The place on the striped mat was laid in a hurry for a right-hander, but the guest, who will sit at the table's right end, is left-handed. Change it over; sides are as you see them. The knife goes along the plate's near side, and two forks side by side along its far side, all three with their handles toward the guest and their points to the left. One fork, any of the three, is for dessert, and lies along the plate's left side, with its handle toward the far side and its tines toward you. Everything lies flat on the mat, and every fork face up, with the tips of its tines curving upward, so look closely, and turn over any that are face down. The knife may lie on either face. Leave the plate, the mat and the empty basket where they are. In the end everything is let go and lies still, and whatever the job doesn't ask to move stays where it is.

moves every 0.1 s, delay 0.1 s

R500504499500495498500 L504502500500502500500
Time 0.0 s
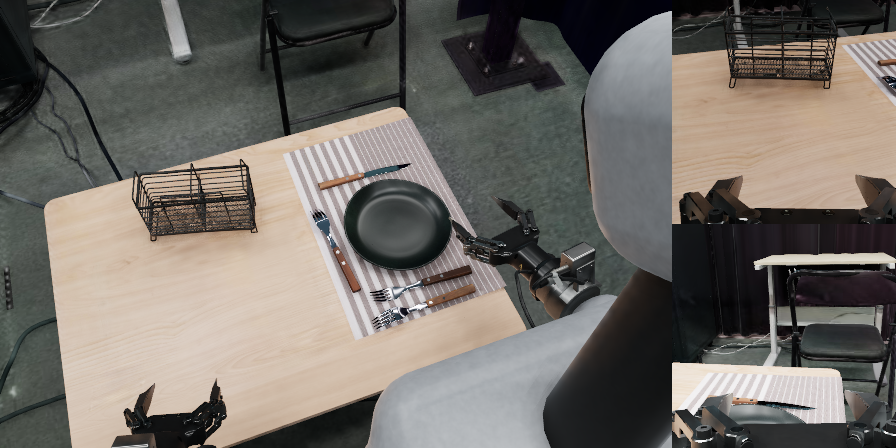C558 R555717391452526584587501549088e639694254 L444723320498559581600497505088e496672182

R500508498500490496500 L509503501500504500500
R504514499499483493500 L516507501500506500500
R504518497499478491500 L521508501501508500500e485483493
R507520499500476487489 L527511501501510500500e481481492
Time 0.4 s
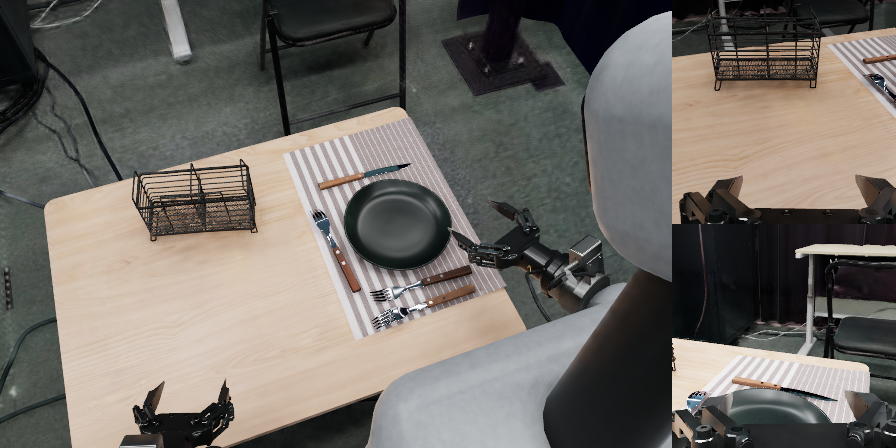C558 R554720389438530573575496566088e648690262 L448724321502558582600497499088e495670181

R507522498499475486489 L530514500500512500500
R507521500499476485480 L534515501500513500500
R507522500499477484485 L535515502500514500500
R506522499498477483478 L537515502500515499500
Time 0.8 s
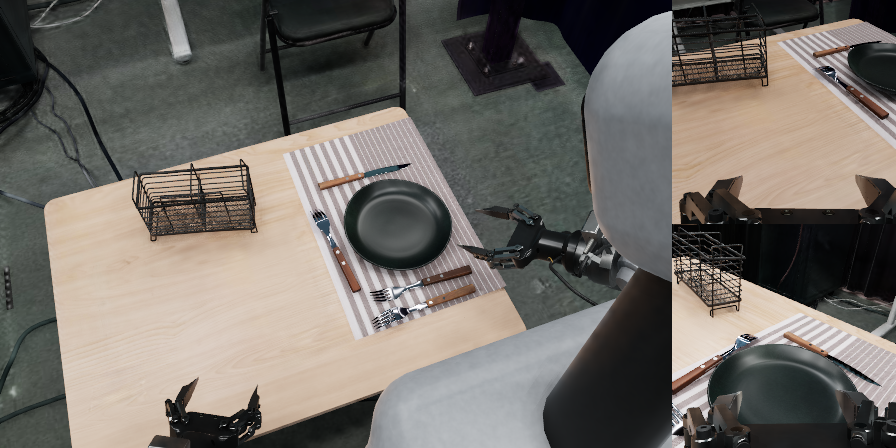C558 R556728388424545546545485588071e663682282 L460729322516557581598498482088e488665180

R506523498497477482485 L535514502501514500500
R505523499497478480480 L534514502501514500500
R505523499497480479487 L535514502501514500500
R505521499497481479487 L532512503501513500500
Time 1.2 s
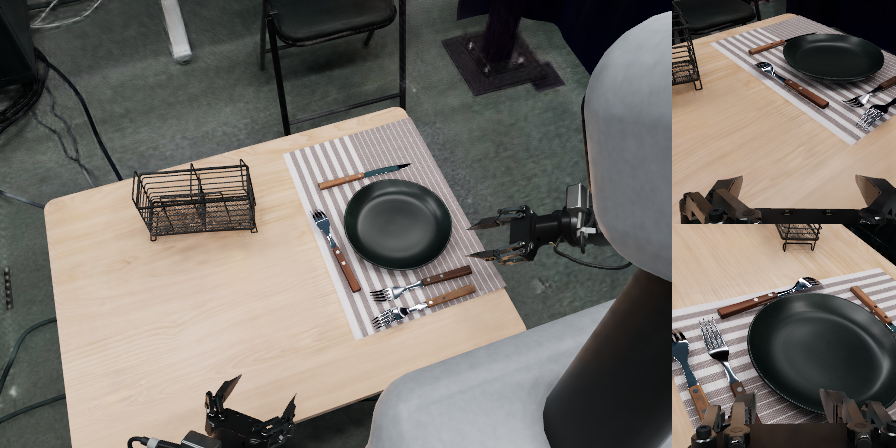C558 R559738386428567519509483598046e669674306 L475734323532556577593499462088e480665181

R505521499497482479493 L530511502501511500500
R504519500497485480500 L525509502501510500500
R503518500497487481500 L524509502500509499500
R500515499497490485500 L519507502500508500500
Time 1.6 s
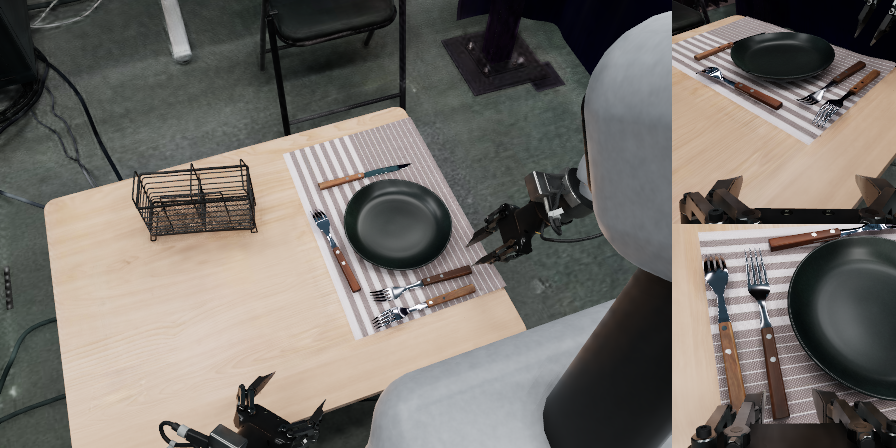C558 R561746385450586499480489597037e664673326 L486738324543555572586500449088e474667184

R500512500497493487500 L516506501501507500500
R501510500497495490500 L512505501501505500500
R500506501498496493500 L509505501500504500500
R501504501499499496500e496495511 L505502500
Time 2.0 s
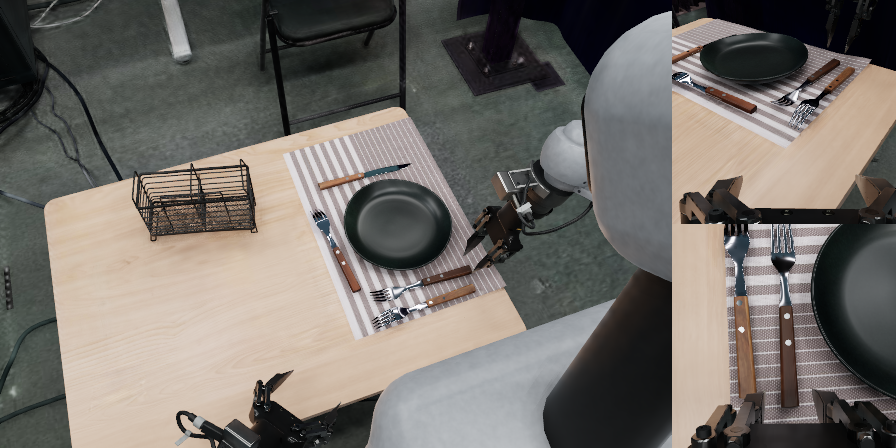C558 R562750384466593491469498595037e656676336 L492740325549554568581500442088e470669186

Re500494506
hold
hold
hold
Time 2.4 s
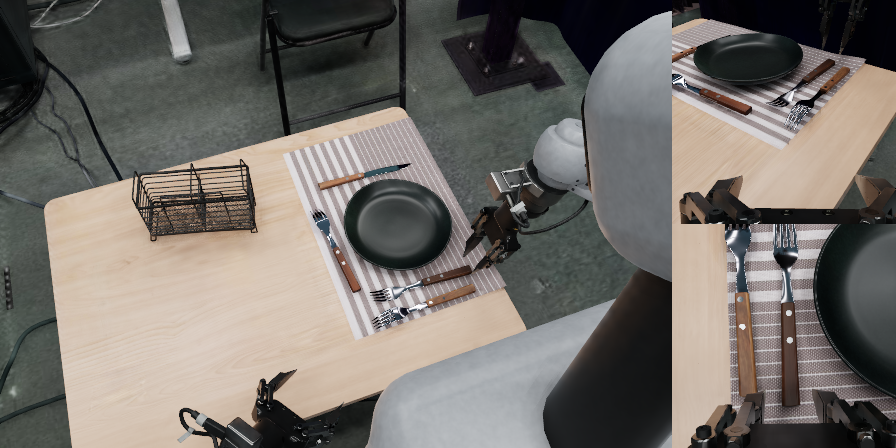C558 R561751384468594490468499595037e655675338 L493741325550554567580500440088e469670186

R498505501
R495510500
R492515498
R492517498500501500500
R495515497e497501502
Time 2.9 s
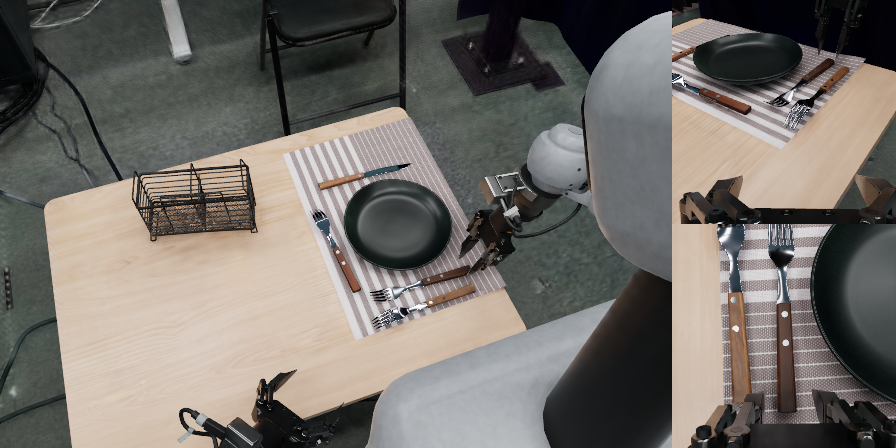C558 R560755385468594491469498595037e654677339 L493741325550554567580500440088e469670186

R497512496e499499502
R499506499500500500463
R499503500500500500463
R499501499500500500475
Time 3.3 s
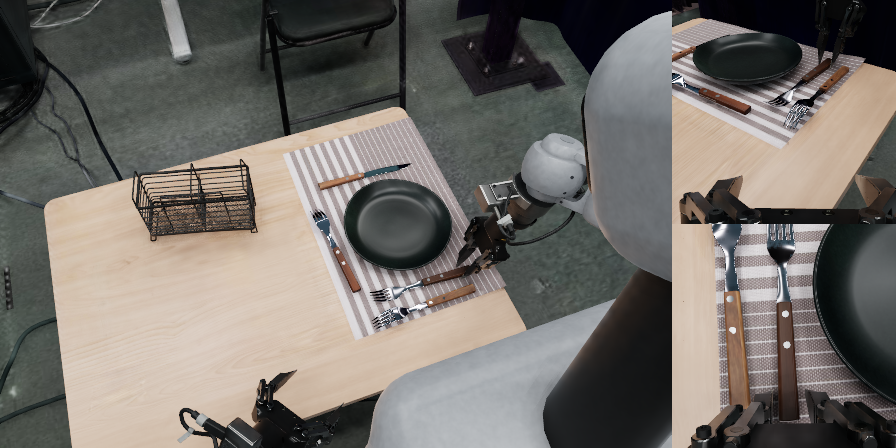C558 R559758384468594491470499595020e653677339 L493741325550554567580500440088e469670186

R499501499500500500486
R499501499500500500486
R499501499500499500486
R499493499
R500485499
R500472500
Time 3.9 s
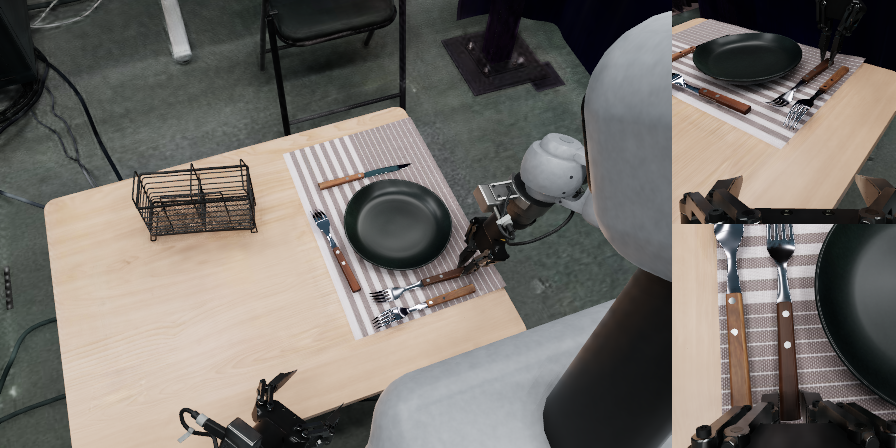C558 R558757384468594490469499595015e653677339 L493741325550554567580500440088e469670186

R499464502
R498474503
R498489502e503491504
R500498500e503493503
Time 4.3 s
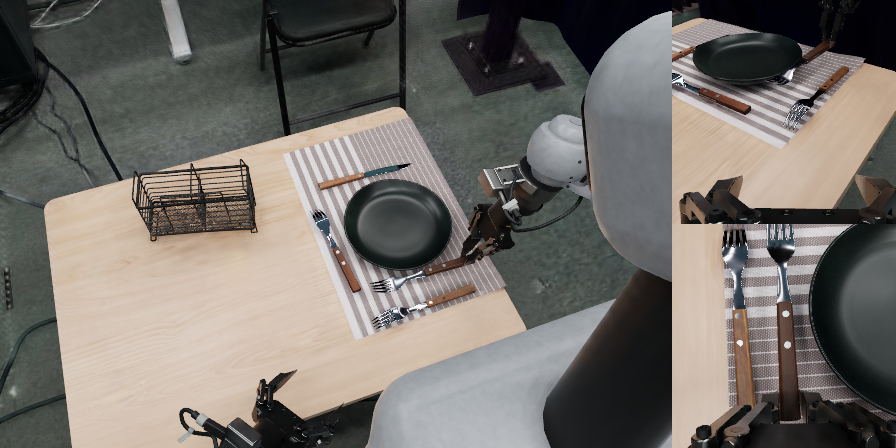C558 R558748384468594491469499595015e655674341 L493741325550554567580500440088e469670186

R501498501
hold
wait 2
R496495511501500501490
R493492522503500501490
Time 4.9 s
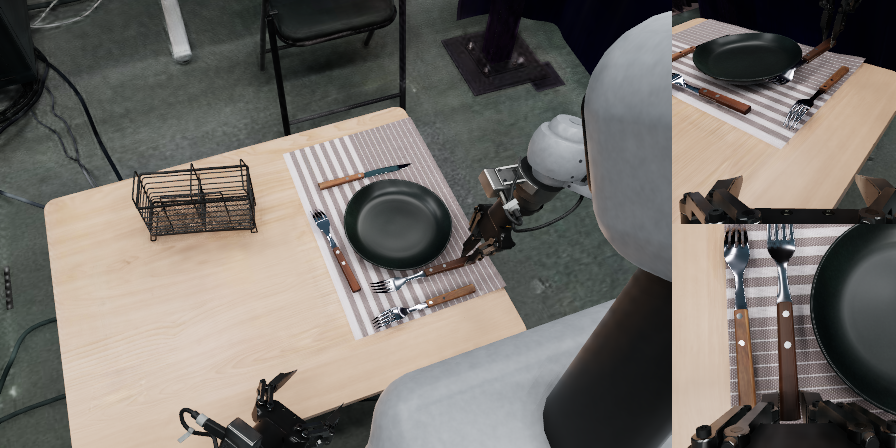C558 R558747384468594491469499595015e655672342 L493741325550554567580500440088e469670186

R487493539505500502490
R484497549506499502490
R482500557507500502490e474502525
R482501560507500502490e472500526
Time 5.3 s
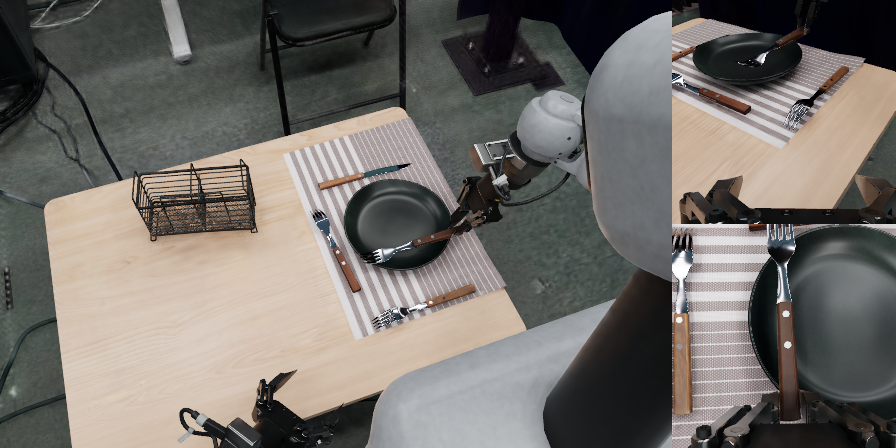C558 R552745400465594498468490594015e648674348 L493741325550554567580500440088e469670186

R482500563507500502490
R482501563507500502490
R483502561507500502490
R484503560507500502490
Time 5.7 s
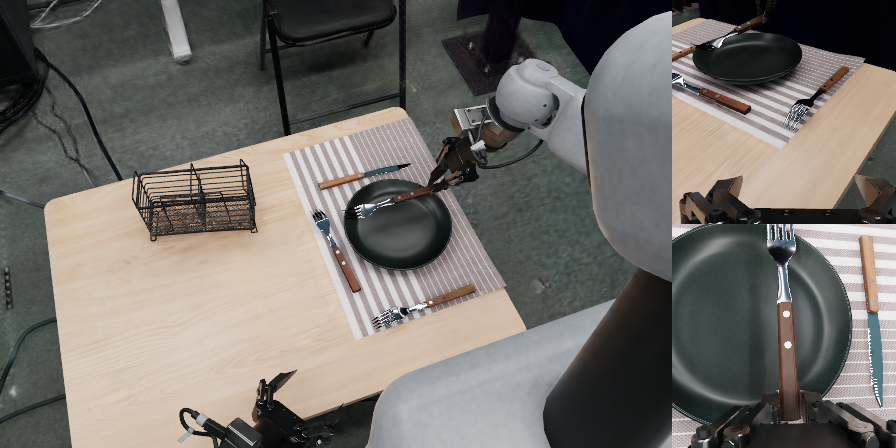C558 R544745424462592507467479592015e636675357 L493741325550554567580500440088e469670186

R486504555506500502490
R487504551506500502490
R489506544505500501490
R490508539504500501490
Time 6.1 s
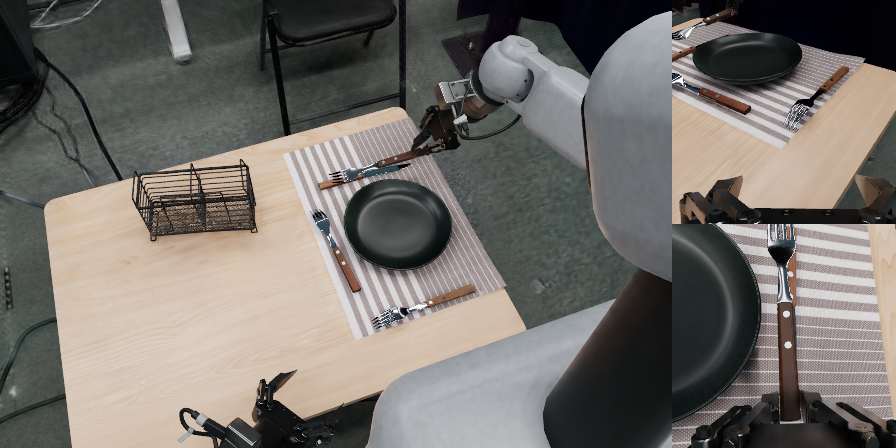C558 R538746446458590515467469589015e622675365 L493741325550554567580500440088e469670186

R493514531503500501490
R496518525502501500490
R499522514
R499522508
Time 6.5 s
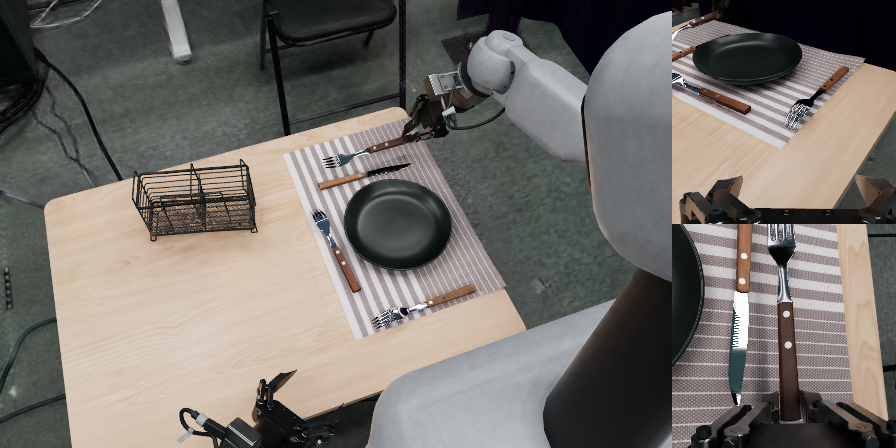C558 R534751457457588519467465588015e612674369 L493741325550554567580500440088e469670186

R502521503
R502517501
R501510500501500500516
R500506498500500500516
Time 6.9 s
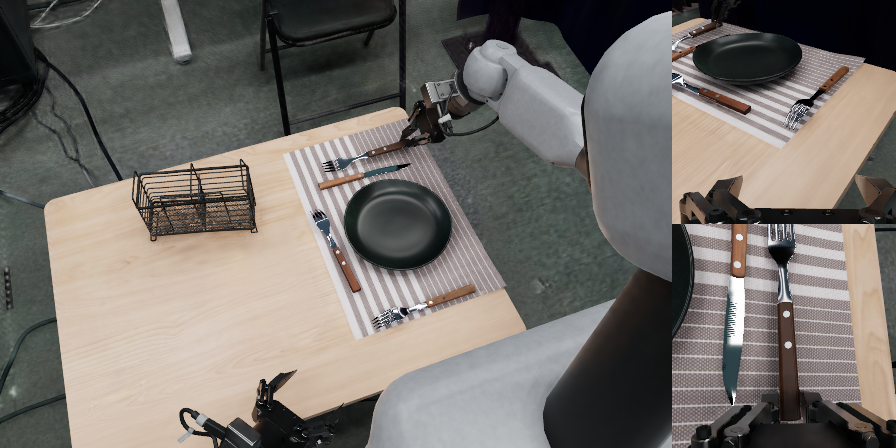C558 R534757459457588520468465588016e607675369 L493741325550554567580500440088e469670186

R500503498500499500513
R501502499
R501502499
R501502500
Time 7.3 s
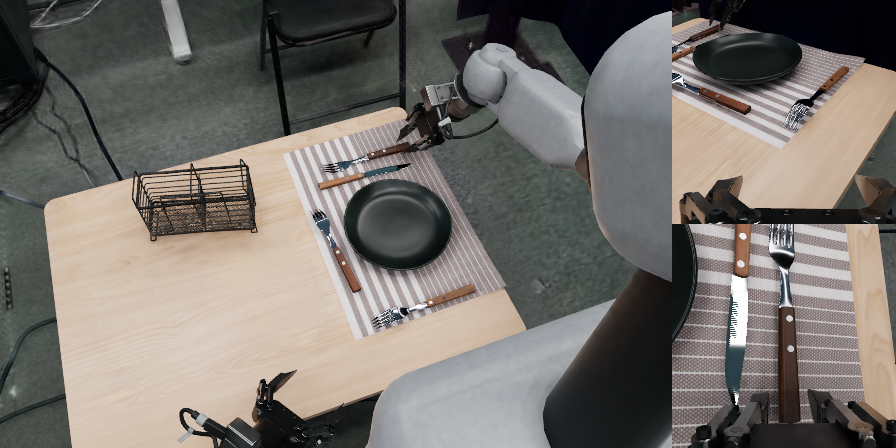C558 R534758458457588520467464588030e607675369 L493741325550554567580500440088e469670186

R501502500
hold
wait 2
R499486499
R498473498500500499500
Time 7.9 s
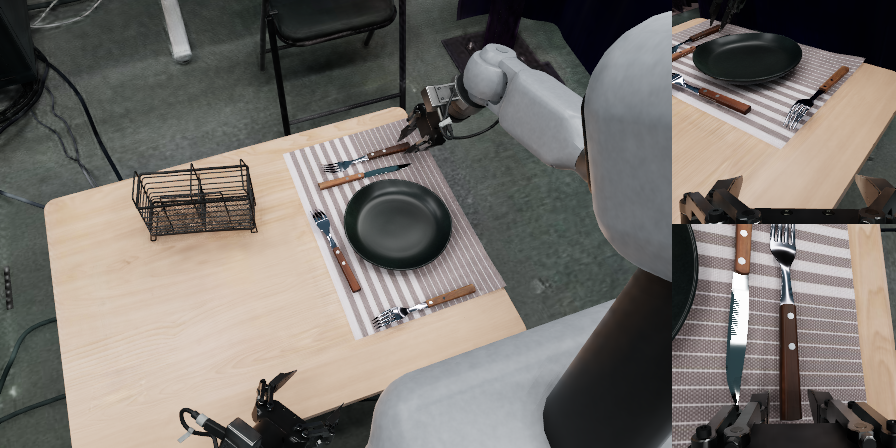C558 R534758458457588519467465588030e607675369 L493741325550554567580500440088e469670186

R484472490499502494500
R468477481498504488500
R453489469497503485500
R450496467497503483500
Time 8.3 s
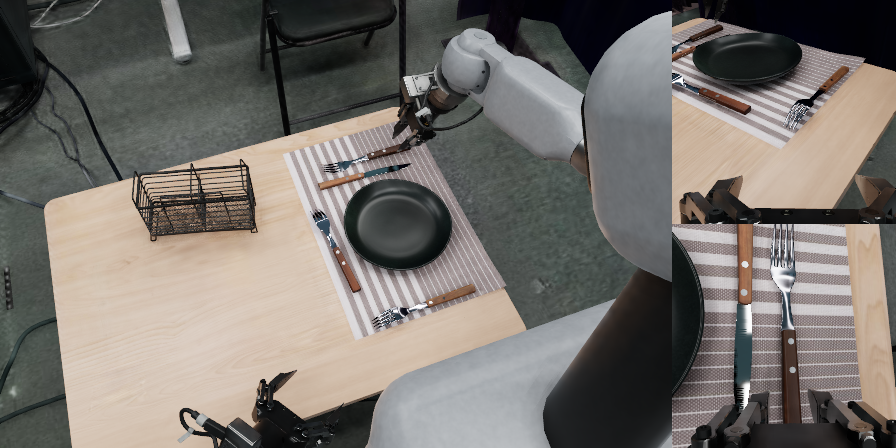C558 R528750453470594519468472591030e604672371 L493741325550554567580500440088e469670186

R459501471497503484500
R466500476497503487500
R481502485498503490500
R486504490499502493500
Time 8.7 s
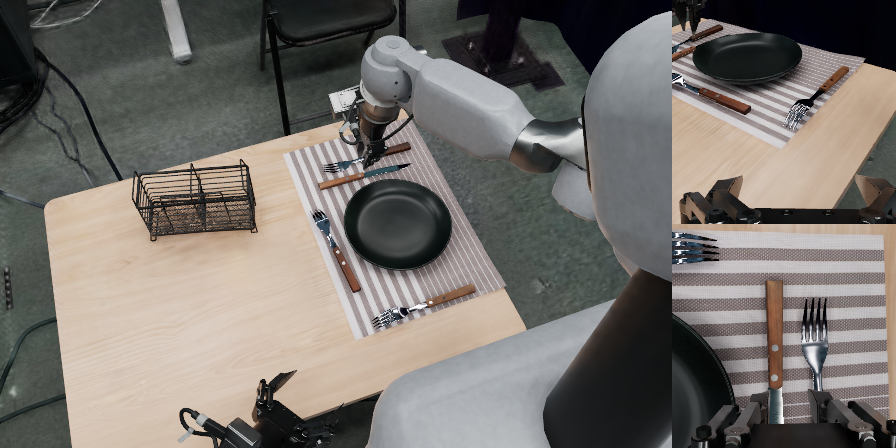C558 R511750441490598515467483593030e586669373 L493741325550554567580500440088e469670186

R495502496499502496500
hold
R502499502
hold
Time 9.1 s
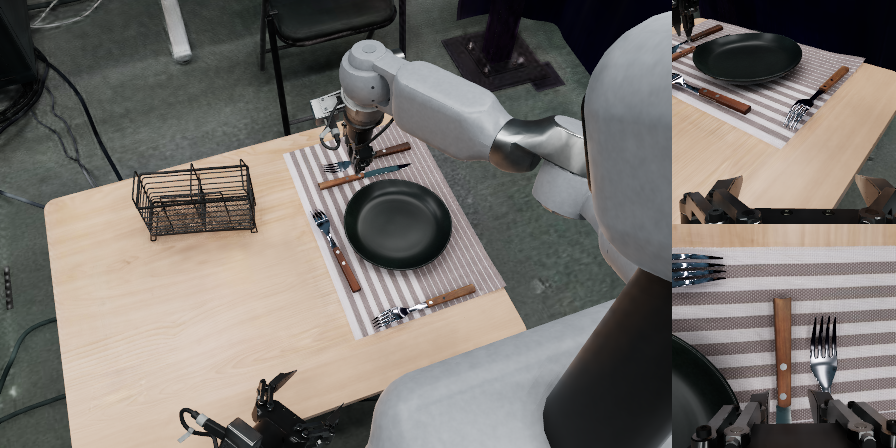C558 R508751439496599514468485593030e579668373 L493741325550554567580500440088e469670186

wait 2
R499504500
R497509500
R497515499
R498519498
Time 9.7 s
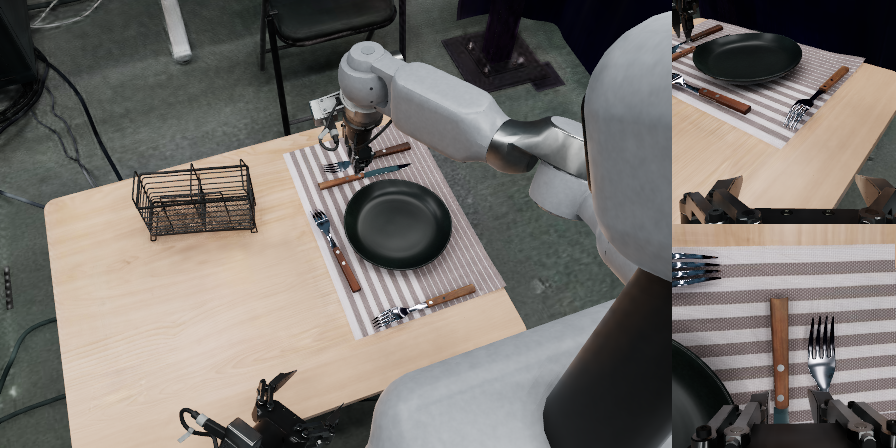C558 R508752439496599515468485594030e578668372 L493741325550554567580500440088e469670186

R500516498
R500511498
R499508499500500500491
R499507498500500500491
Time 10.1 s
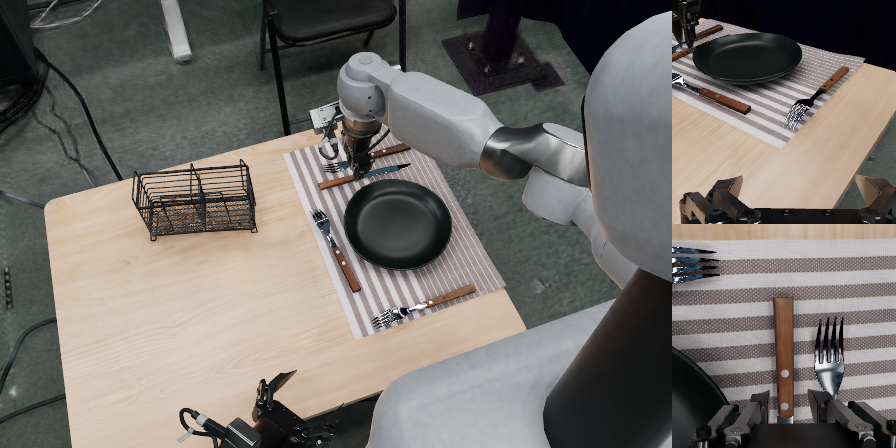C558 R508757440496599515468485594029e576669371 L493741325550554567580500440088e469670186

R498505498499500501473e501496502
R500503499499500501478e502495503
R503500503501500499488
R502500501501500500488
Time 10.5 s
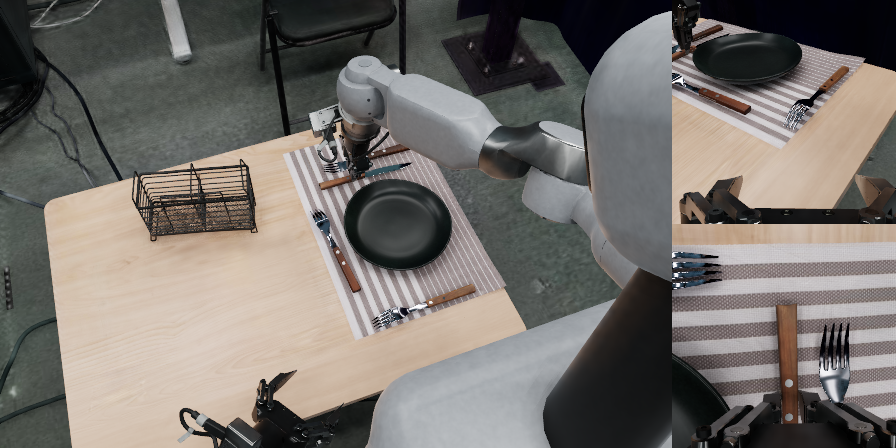C558 R507759439496599514468485594013e576668371 L493741325550554567580500440088e469670186

R500500500500500500488
hold
R500493499
R499484499
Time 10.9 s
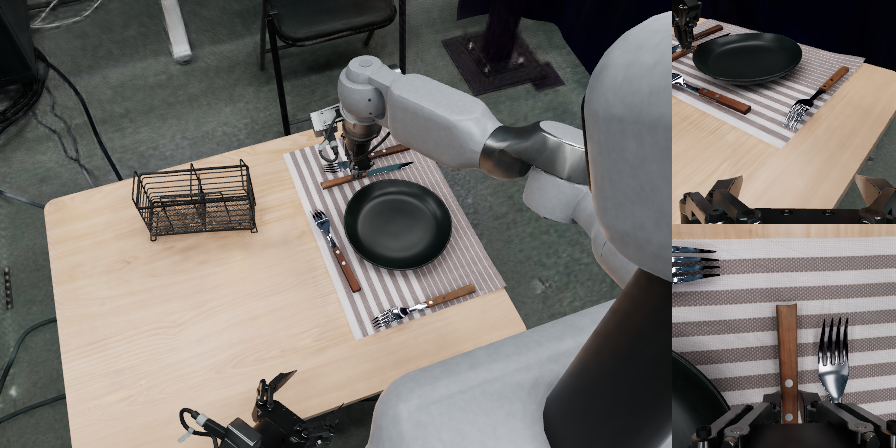C558 R508759439496599514468486594013e576668372 L493741325550554567580500440088e469670186

R499471502
R499465502
R498476502
R498491501
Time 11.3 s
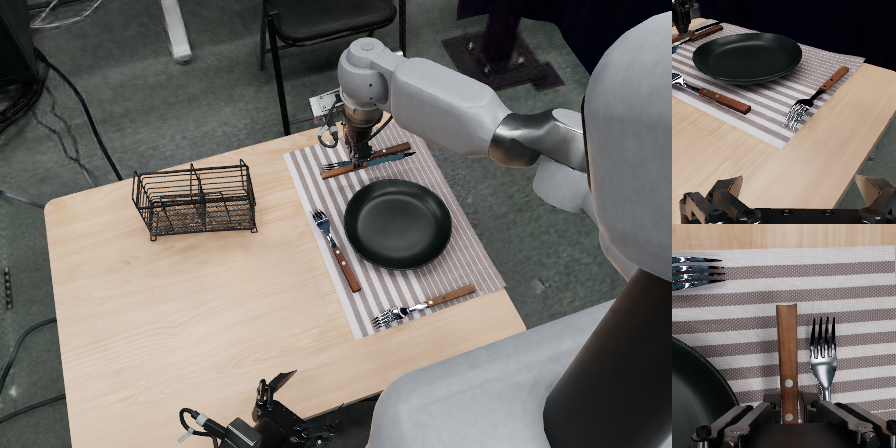C558 R508749439496599514469486594013e579665374 L493741325550554567580500440088e469670186

hold
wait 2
R502494498503497499490
R503488497506495498490
R503485492512489497490
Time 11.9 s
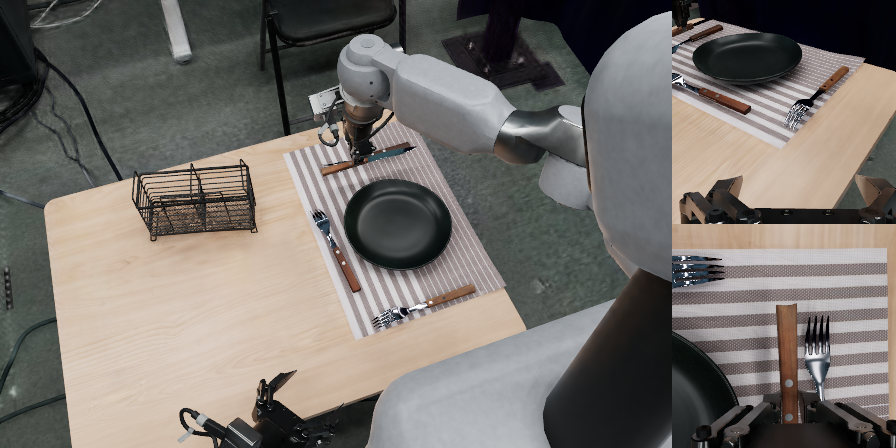C558 R509746439497599517466483593013e583664374 L493741325550554567580500440088e469670186

R504485488516485495490
R505488482519481494490
R503487481521478494490
R505489479521477494490
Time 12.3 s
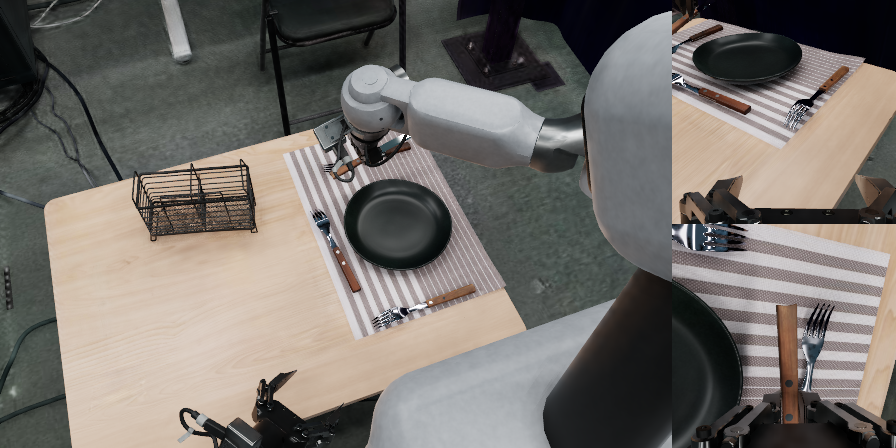C558 R513741436499592540447465577013e596664375 L493741325550554567580500440088e469670186

R505489478521476493490
R506490477520475492490
R507491476520474492490
R508490478519473492490e539506488
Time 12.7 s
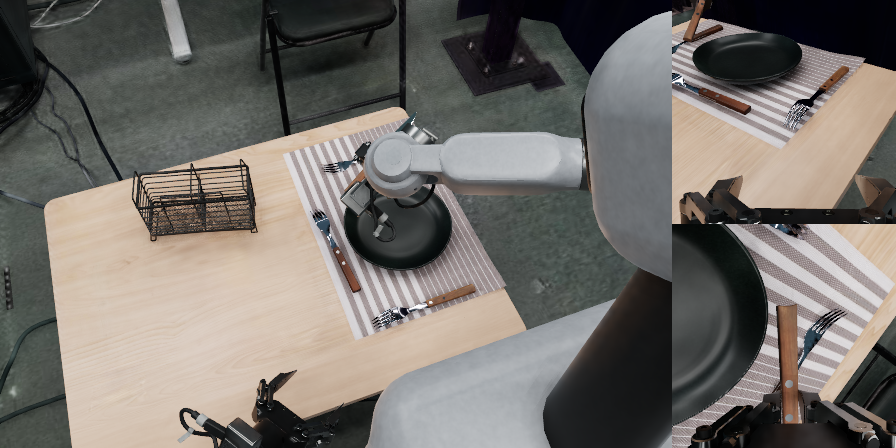C558 R517737429490575565422454542013e611663374 L493741325550554567580500440088e469670186

R508492477518473491490e541509484
R509495475516473491490
R509495476515472489490
R511496478514473488490
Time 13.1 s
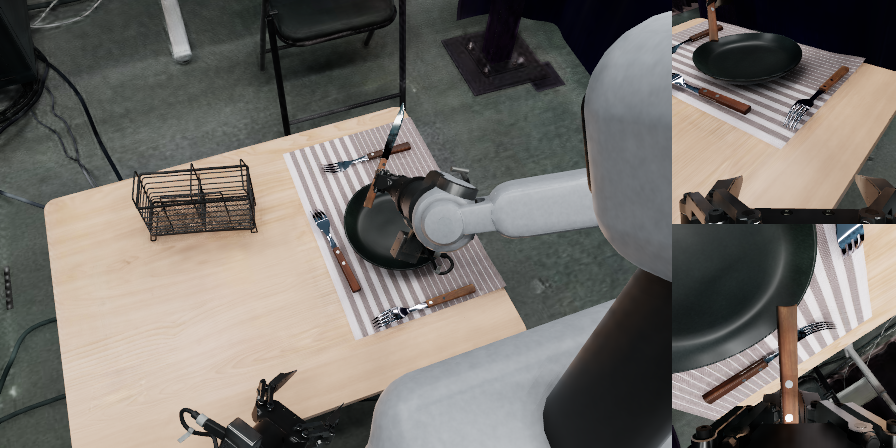C558 R522734422471559576408461495013e627662369 L493741325550554567580500440088e469670186

R510494479514473489490e538487484
R512496479512473487490e538486483
R514501477510473486490
R512499479510473485490
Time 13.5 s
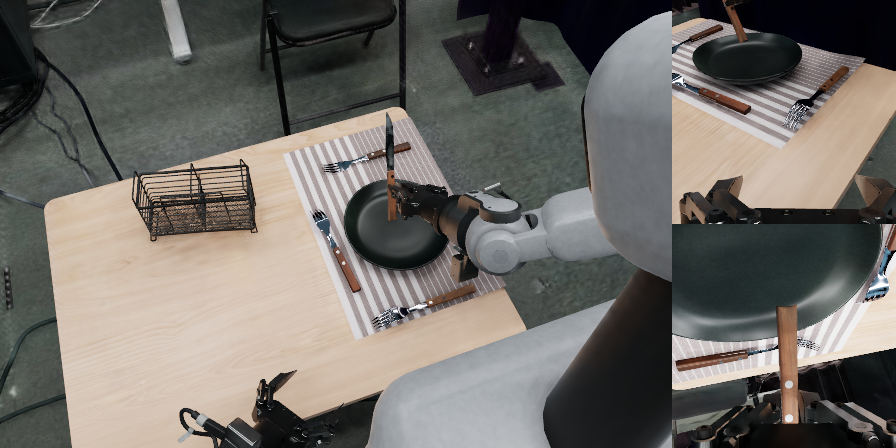C558 R527732415451551571414482453013e642655364 L493741325550554567580500440088e469670186

R514499480509473484490
R512500480507473483490
R514501481507474482490
R514502480505475480490
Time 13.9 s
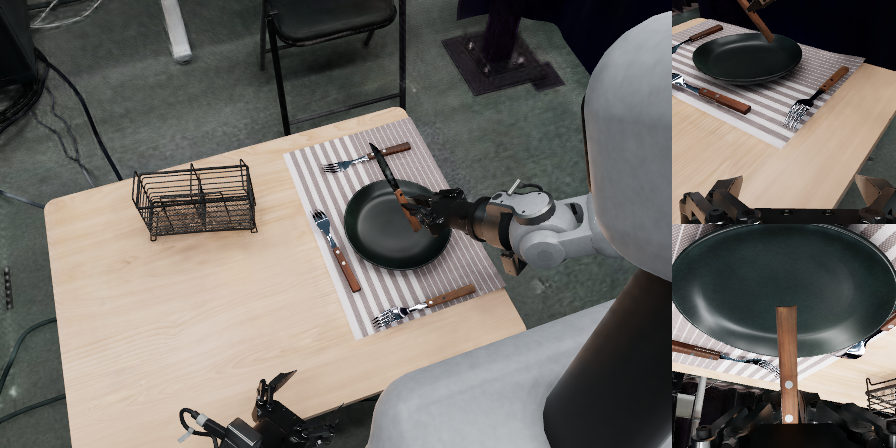C558 R532732407439557554439509422013e652645359 L493741325550554567580500440088e469670186

R515504480504475479490
R513502481503476478490
R515506481501478476490e499487503
R513505480500479476490e490487510
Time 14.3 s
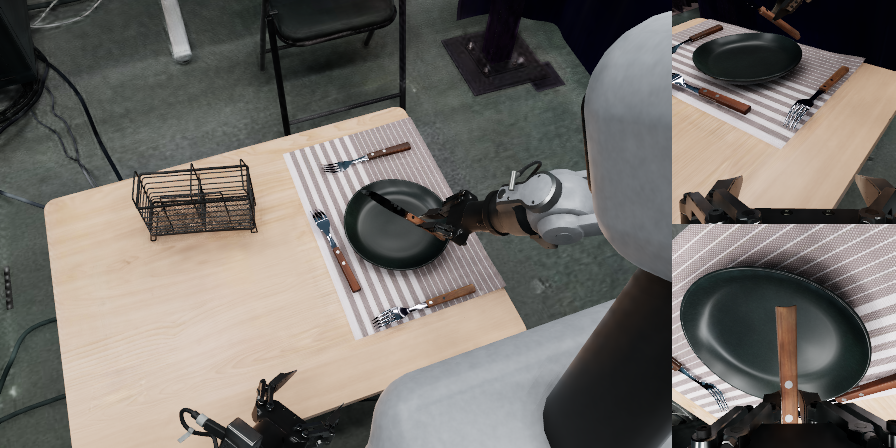C558 R538735398444575535477526406013e655636358 L493741325550554567580500440088e469670186

R512506480499479476490
R512508480498481476490
R513511482498485476490
R512514485498488478490
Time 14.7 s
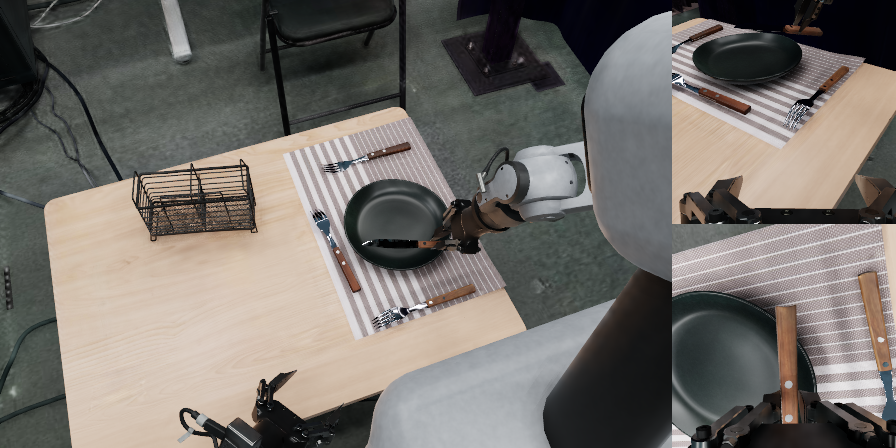C558 R543738389466592519513525404013e646630365 L493741325550554567580500440088e469670186

R511517487498489479490e434457533
R511522492498492482490e435465527
R509525497499494486490
R507528499499497492490
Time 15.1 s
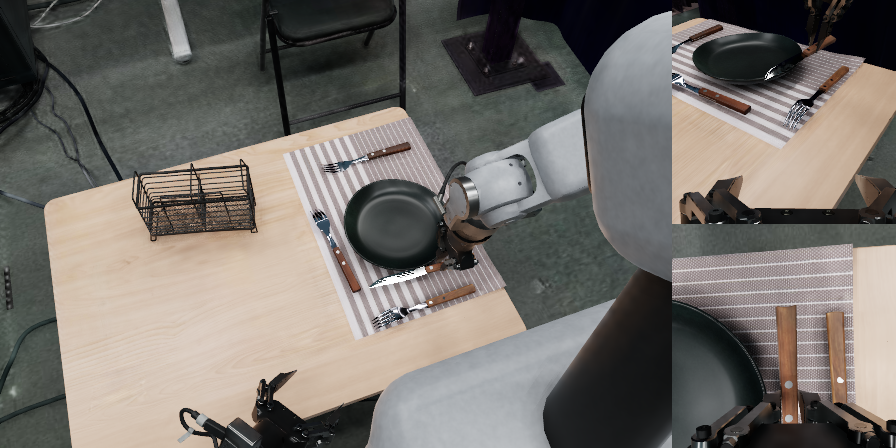C558 R546746383490599513533515407013e624619376 L493741325550554567580500440088e469670186

R504528499500499496490e470502509
R502523501e474497506
R501517503
R501508505500501500520
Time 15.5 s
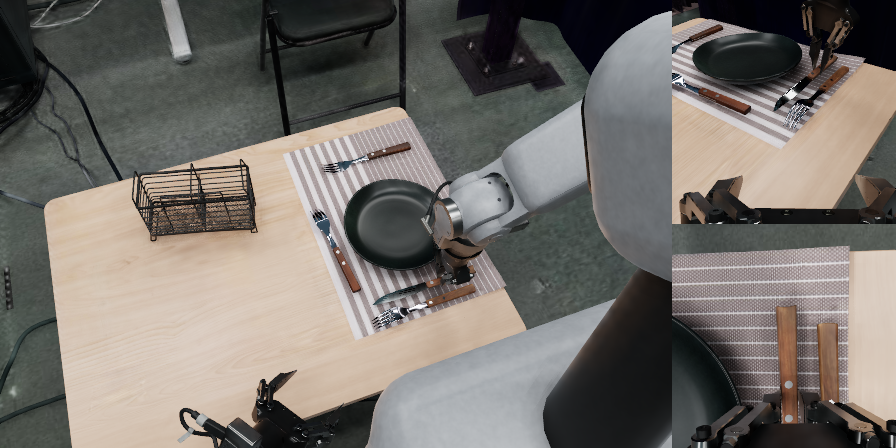C558 R547757382495599512535513407013e612619380 L493741325550554567580500440088e469670186

R501504501500501500520e484489501
R500500501500500500517e484487501
R500499503501499499505
R501491501
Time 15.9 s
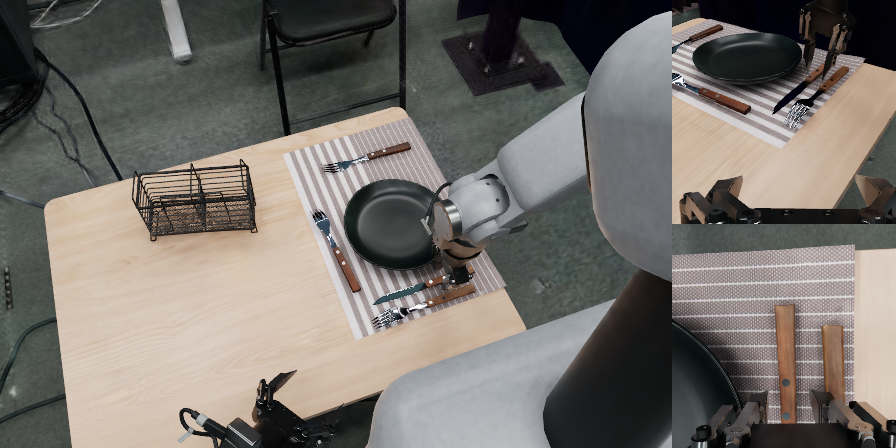C558 R547758382495599512535513407031e608616380 L493741325550554567580500440088e469670186

R500481501
R498468501e494463493
R498462500e490453490
R499475502
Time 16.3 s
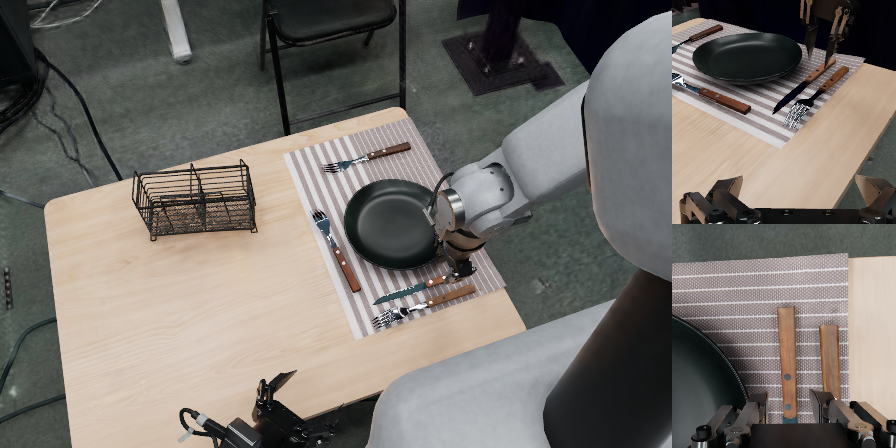C558 R547750383495599512534513407032e608610379 L493741325550554567580500440088e469670186

R501492500
R501500498
hold
hold
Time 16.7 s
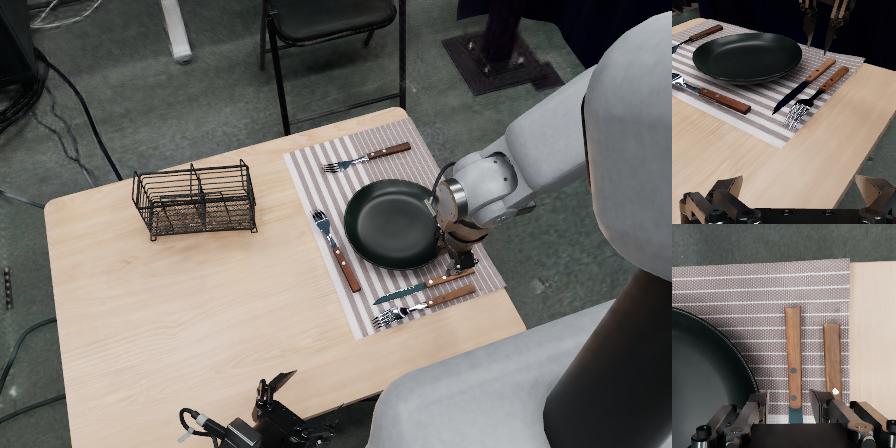C558 R547746383495599512535513407032e607604377 L493741325550554567580500440088e469670187

hold
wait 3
L502501508502505503500
L504502515503510505500
L505503524505517508500
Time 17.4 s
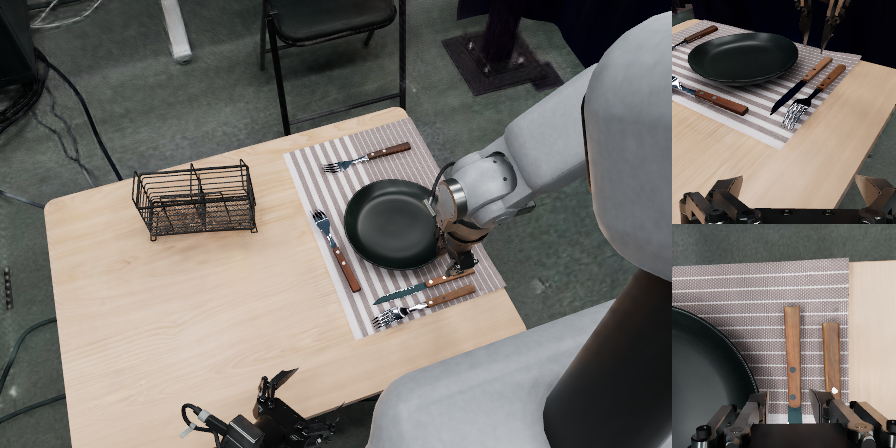C558 R547745383495599512535513407032e607603377 L493741326552555566577503437088e466671189

L506505528506521511500
L505505532506524514490
L507505532506525515490
L505504533507525517482
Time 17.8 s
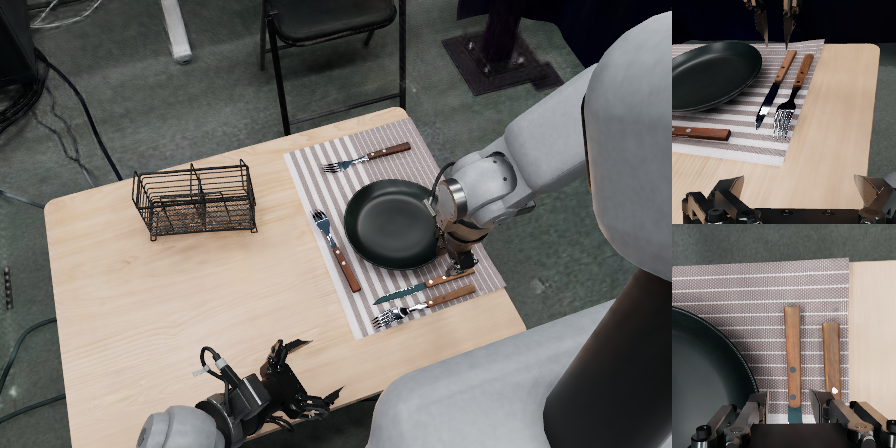C558 R547745383495599512535513407032e607603377 L496743337561560552553519417083e449679206

L506505532507525517488
L506504531507524518483
L506504531507524519489
L508502530507524520484
